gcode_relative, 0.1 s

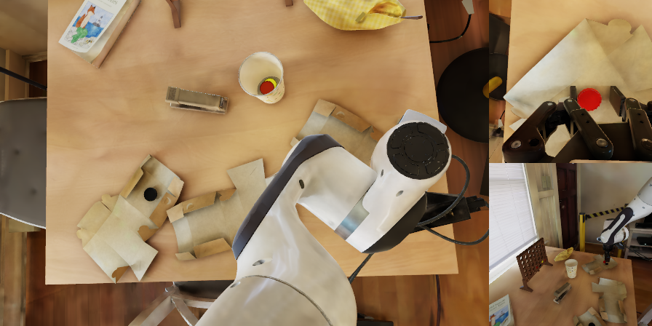R 529 -279 13, -1 0 -100, -30 96 1, 47. Camera 459 -200 848, 12 24 -96, 2 -97 -24

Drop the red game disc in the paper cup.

G91 G1 X-0.2 Y-0.3 Z-0.2 A0.0 B-0.2 C0.0 S5.7
